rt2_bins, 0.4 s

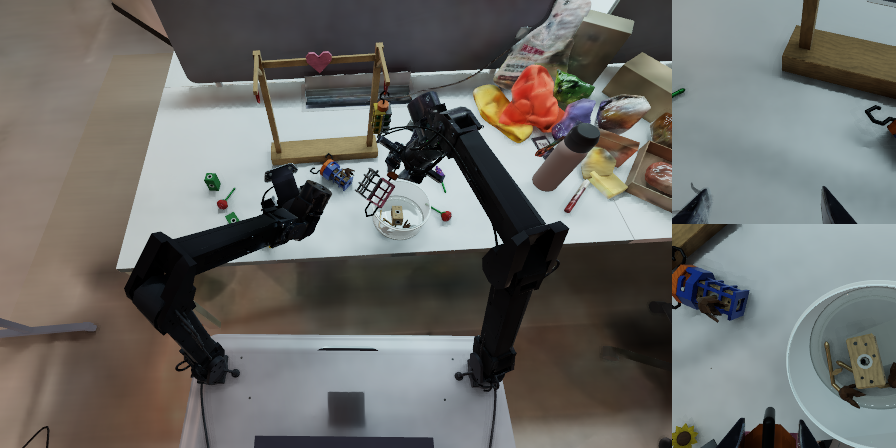R 421 -114 190, 28 32 -91, -37 -84 -41, 25. L 399 156 124, 78 33 -54, 42 -91 5, 53. Camera -95 13 865, 48 2 -87, 1 -100 -1

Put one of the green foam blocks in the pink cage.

0 128 130 126 127 129 129 255 112 168 110 121 150 140 104
